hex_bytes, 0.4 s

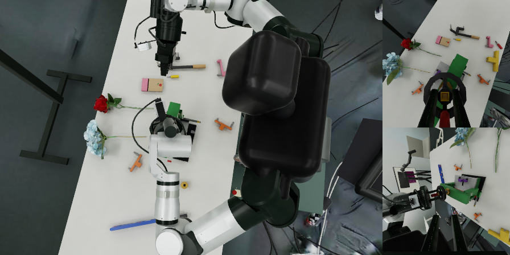R -93 856 405, -14 61 -78, 8 79 60, 21. L -96 935 224, -14 86 48, 96 1 27, 26. Camera 1250, 0 97 22, 100 0 0

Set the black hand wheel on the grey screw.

800800800800800800C1C7E780382C800800800FFF
